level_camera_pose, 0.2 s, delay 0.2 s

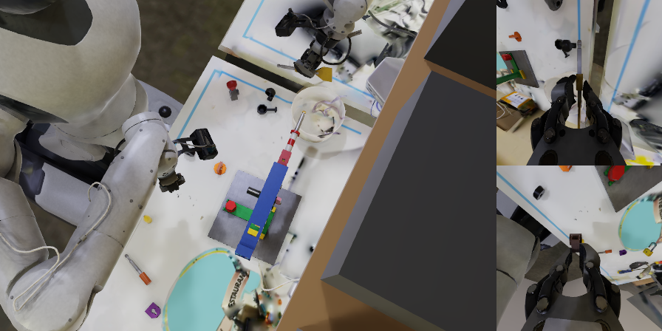R -182 1020 275, 0 100 0, 44 0 -90, 13. L 151 1075 596, -37 90 -22, 42 37 83, 12. Camera 1199, 0 96 29, 100 0 0
R455755319500600500544500410013 L538769399463590478542537583012

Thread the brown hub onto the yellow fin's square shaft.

R459753320501600500543500410000 L533762387463583458533554577000
